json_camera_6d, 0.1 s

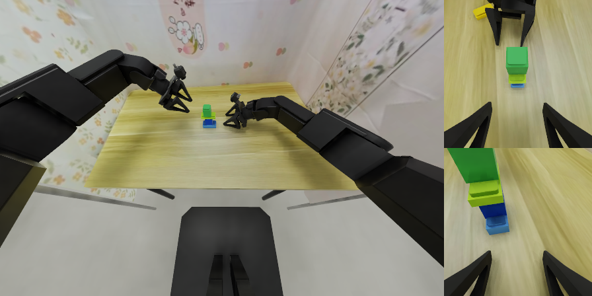R 23 -137 588, -83 13 54, 20 -84 50, 59. L -136 -172 494, 67 39 63, -5 87 -49, 59. Base. Camera 466, 0 -50 -86
{"right": {"position": [0.023, -0.137, 0.588], "rotation": [-0.521, -0.526, -0.672, 0.198, -0.841, 0.504], "gripper": 0.059}, "left": {"position": [-0.136, -0.172, 0.494], "rotation": [0.738, -0.297, -0.606, -0.049, 0.872, -0.487], "gripper": 0.059}, "base": [0.000, 0.000, 0.000]}

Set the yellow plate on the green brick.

{"right": {"position": [0.043, -0.149, 0.590], "rotation": [-0.539, -0.580, -0.611, 0.324, -0.812, 0.485], "gripper": 0.059}, "left": {"position": [-0.151, -0.172, 0.499], "rotation": [0.691, -0.333, -0.642, -0.036, 0.871, -0.491], "gripper": 0.060}, "base": [0.000, 0.000, -0.001]}
